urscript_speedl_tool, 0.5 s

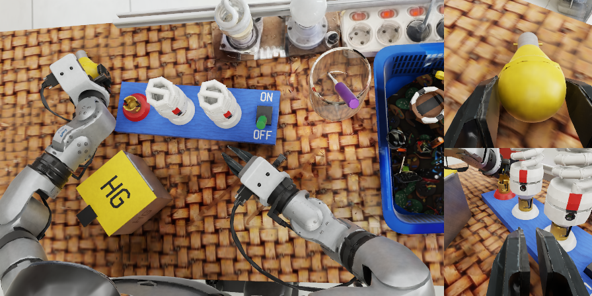R -127 757 109, -76 18 63, 64 1 77, 9. L -425 827 286, -39 59 70, 88 1 48, 52. Camera 853, -18 97 15, 98 18 0

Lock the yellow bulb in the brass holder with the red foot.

speedl(in_tool([0.000, 0.000, 0.000, 0.00, 0.00, 0.00]), a=5) # right
rq_move(228) # right
speedl(in_tool([0.000, 0.001, -0.002, -0.01, 0.00, 0.01]), a=5) # left
rq_move(123) # left
